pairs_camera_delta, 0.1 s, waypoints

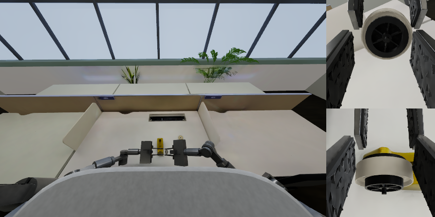R 28 350 733, -71 30 64, -1 -91 42, 36. L -9 357 755, 100 -1 0, 1 91 -41, 34. Base. Camera 928, 0 -74 -68

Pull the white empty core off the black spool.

R: position x=+0 y=+0 z=+0 rotation rx=+0.0 ry=-0.1 rz=+0.0 grip=-36 | L: position x=+9 y=+3 z=+2 rotation rx=-0.1 ry=-0.1 rz=+0.0 grip=+1 | base forward=+0 left=+0 turn_left=+0.0
